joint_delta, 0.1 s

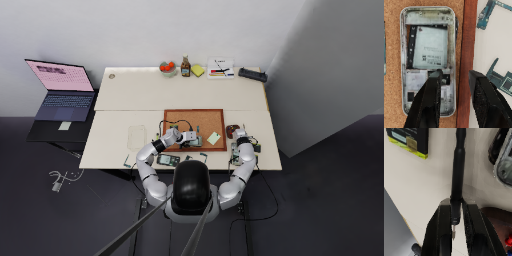R joints -78 -48 82 50 -88 -59 25, 362 -320 26, 26 -49 -84, 0 86 -50, 11. L joints -74 41 -62 5 -29 51 -54, 304 28 63, 2 -46 -89, -100 -8 2, 26. Camera -46 -2 1002, 44 1 -90, 1 -100 -1

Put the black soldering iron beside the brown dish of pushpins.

R504510510518491498499516 L497500501500500500501501
